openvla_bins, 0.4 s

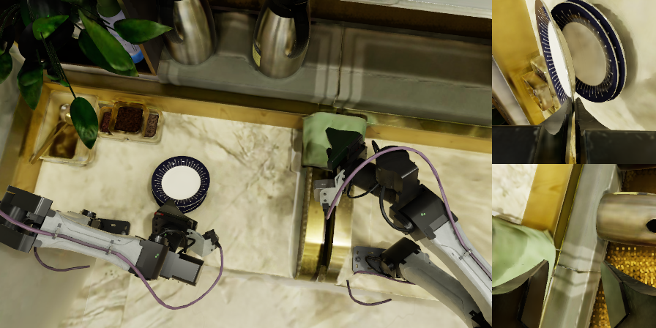R 187 -45 888, -71 -41 56, -17 -68 -71, 58. L -187 104 1001, 23 -54 81, -16 80 58, 3. Camera 1087, 0 -24 -97

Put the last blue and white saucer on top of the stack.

128 128 128 127 128 128 170 127 128 128 128 128 129 0
